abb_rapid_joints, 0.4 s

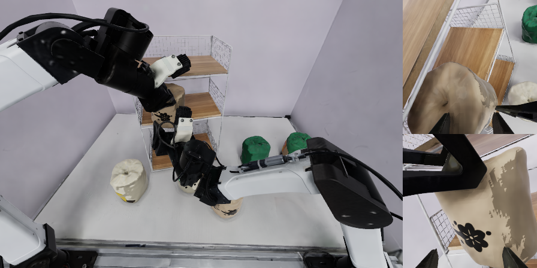R joints 71 123 84 56 43 10, 299 115 289, 87 45 19, 49 -80 -34, 64. L joints -50 95 114 -60 -15 20, 320 104 374, 68 -37 -63, -71 -55 -44, 44. Camera -87 6 590, 76 0 -66, 2 -100 2
T_ROB_R: MoveAbsJ [70.8,123.4,83.6,55.9,42.8,9.6], vmax, fine, tool0;
T_ROB_R: g_MoveTo 63.6;
T_ROB_L: MoveAbsJ [-49.7,94.6,113.8,-60.2,-15.1,20.3], vmax, fine, tool0;
T_ROB_L: g_MoveTo 44.0;

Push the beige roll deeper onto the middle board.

T_ROB_R: MoveAbsJ [70.3,124.0,83.8,55.9,42.7,9.5], vmax, fine, tool0;
T_ROB_R: g_MoveTo 64.2;
T_ROB_L: MoveAbsJ [-55.6,86.9,107.8,-63.3,-20.0,17.6], vmax, fine, tool0;
T_ROB_L: g_MoveTo 52.6;
